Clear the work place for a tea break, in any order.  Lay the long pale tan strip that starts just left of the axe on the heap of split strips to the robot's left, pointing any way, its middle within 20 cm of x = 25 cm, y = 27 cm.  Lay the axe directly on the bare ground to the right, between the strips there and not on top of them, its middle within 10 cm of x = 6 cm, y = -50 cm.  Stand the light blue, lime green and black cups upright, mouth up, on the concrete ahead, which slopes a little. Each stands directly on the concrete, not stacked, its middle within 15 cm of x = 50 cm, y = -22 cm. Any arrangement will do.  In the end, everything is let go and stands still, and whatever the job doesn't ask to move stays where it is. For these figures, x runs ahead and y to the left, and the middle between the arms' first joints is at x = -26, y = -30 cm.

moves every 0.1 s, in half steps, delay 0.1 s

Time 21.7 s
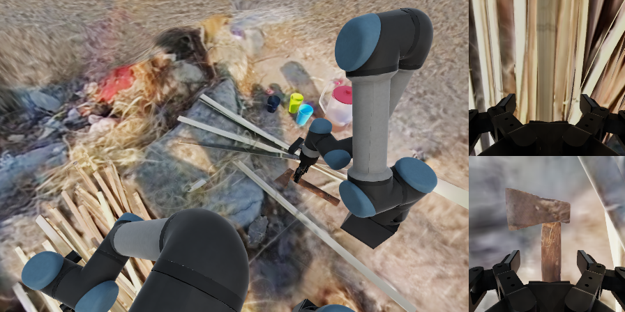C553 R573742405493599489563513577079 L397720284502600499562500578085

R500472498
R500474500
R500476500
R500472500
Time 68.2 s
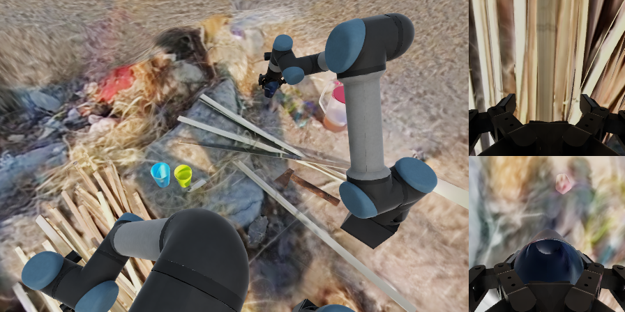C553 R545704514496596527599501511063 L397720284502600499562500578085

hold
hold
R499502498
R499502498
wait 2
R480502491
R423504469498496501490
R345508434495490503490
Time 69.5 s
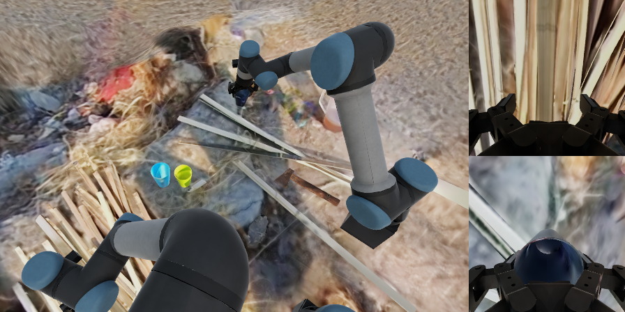C553 R503703492492597523598503520063 L397720284502600499562500578085

R289514309492486500490
R315512330492486500490
R339514315494486499490
R346514292492486498490
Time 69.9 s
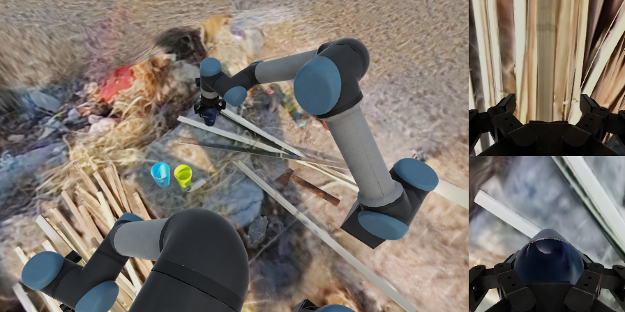C553 R470705463490598518596504527063 L397720284502600499562500578085

R365512317494490499490
R401510340496492499490
R421510358497492497490
R424510354497490497490
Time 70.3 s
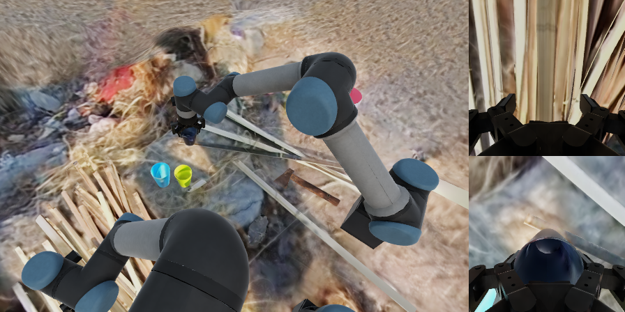C553 R448706431490598514594505533063 L397720284502600499562500578085

R468508435
R494506484
R500504500
R500504500
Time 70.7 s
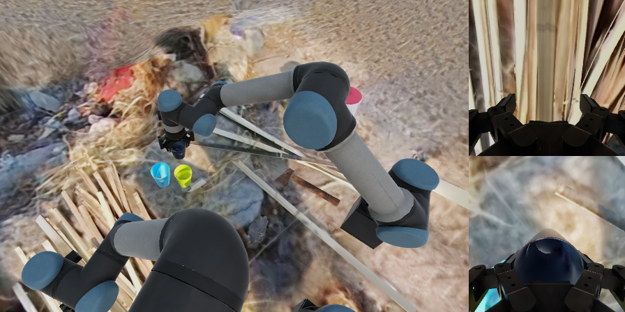C553 R441707418491599513593504537063 L397720284502600499562500578085

R500504500
hold
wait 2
R497524497
R492564490
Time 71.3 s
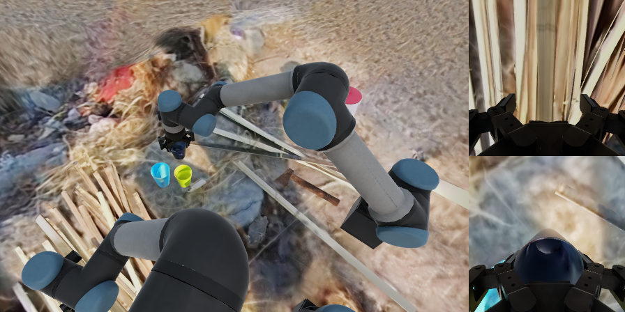C553 R441708418491599513593504537063 L397720284502600499562500578085

R491580487
R496552491
R499518496
hold
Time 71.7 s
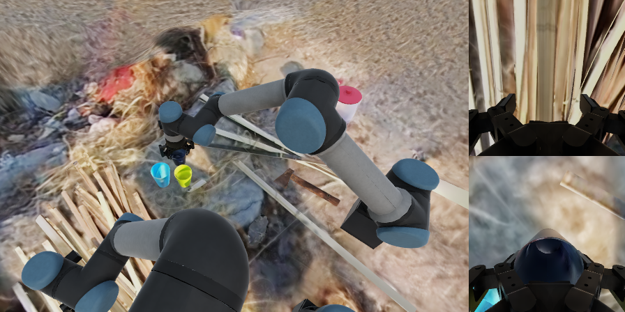C553 R440718417491599513593504536063 L397720284502600499562500578085

hold
hold
hold
R500498498500500500522
R500498500500500500522
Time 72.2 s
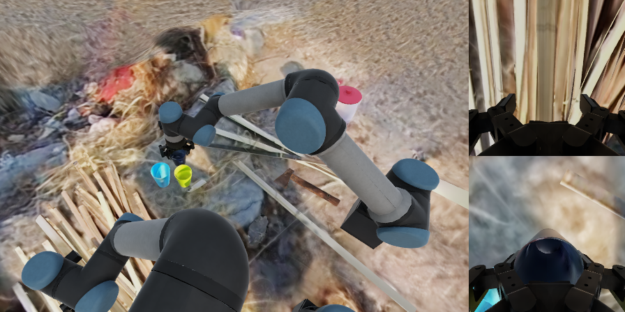C553 R440718416491599513593504536063 L397720284502600499562500578085

R500498500500500500522
R500498500500500500516
R502486499
R503474497
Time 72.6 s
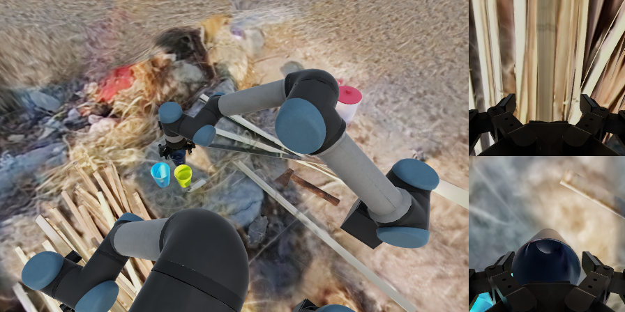C553 R440718416491599513593504536085 L397720284502600499562500578085

R503474497
R501474496
R501470496
R500470498
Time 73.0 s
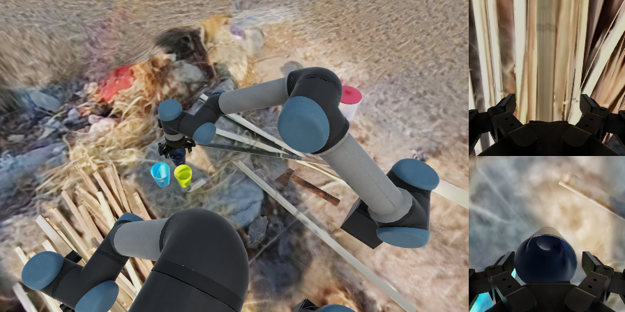C553 R440715416491599513593504536085 L397720284502600499562500578085

R502468499
R502466499
R500468498
R500468498
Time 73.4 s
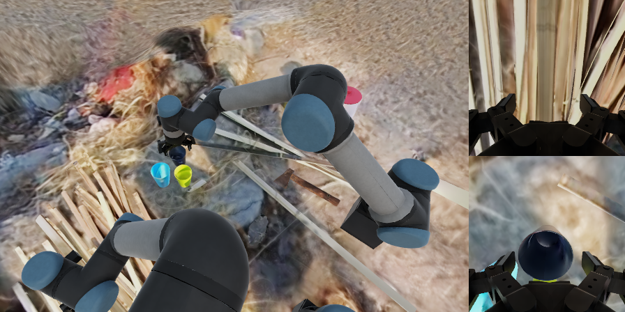C553 R441710415491599513593504536085 L397720284502600499562500578085

R501466496
R500466498
R500480498
R500490500
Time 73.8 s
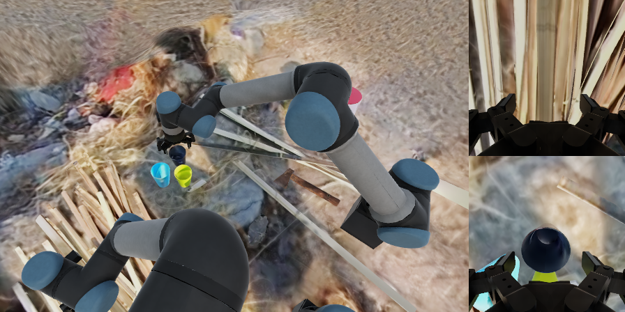C553 R441706415491599512593504536085 L397720284502600499562500578085

R498492500
R498490501
R498490501
R500494502
hold
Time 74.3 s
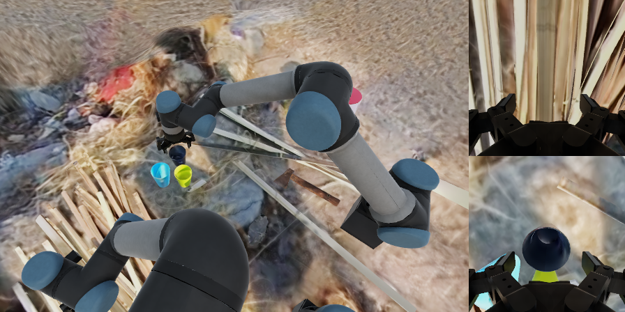C553 R441705415491599513593504536085 L397720284502600499562500578085

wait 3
R498492501
R491472504497500497500
R482444506493500494500
R476418505489500493500
R481406504488502491500
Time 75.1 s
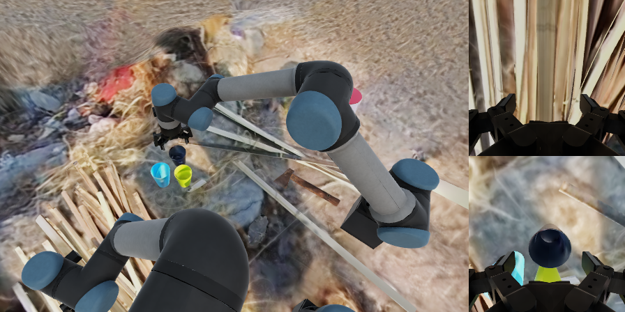C553 R439698415493599510593503536085 L397720284502600499562500578085

R487400501486502490500
R494404501486502490500
R499424498489500493500
R502454499493500494500
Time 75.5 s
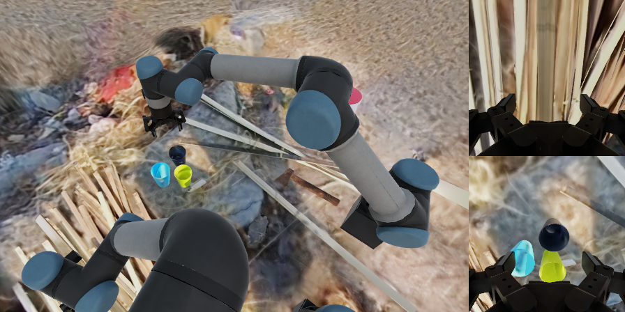C553 R436679415498600502593501536085 L397720284502600499562500578085

R502486500
hold
R501510502
R501512502
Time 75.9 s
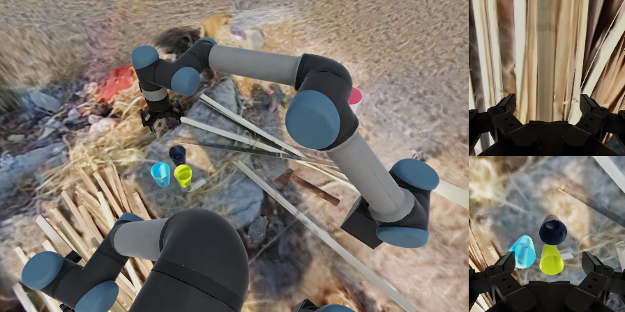C553 R437674414500600501593500536085 L397720284502600499562500578085

R501510502
R500506502
R500504502
R500504500
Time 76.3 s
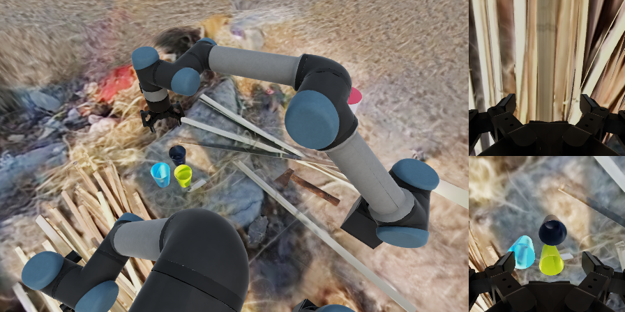C553 R437675415500600500593500536085 L397720284502600499562500578085

hold
hold
hold
hold
hold
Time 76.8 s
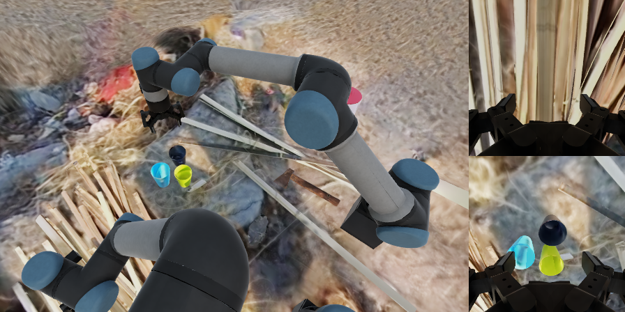C553 R437675415500600500593500536085 L397720284502600499562500578085

hold
hold
hold
hold
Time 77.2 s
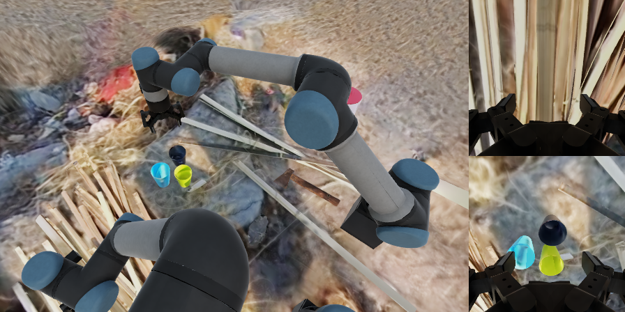C553 R437675415500600500593500536085 L397720284502600499562500578085

hold
hold
hold
hold
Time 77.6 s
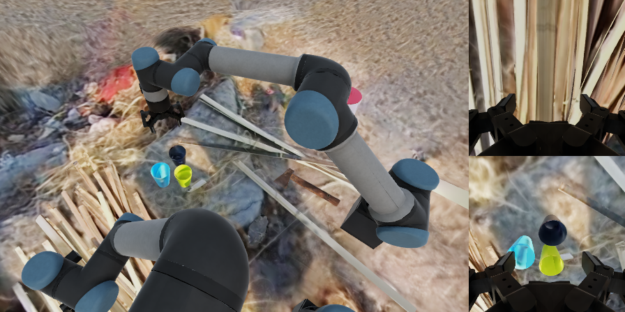C553 R437675415500600500593500536085 L397720284502600499562500578085

done
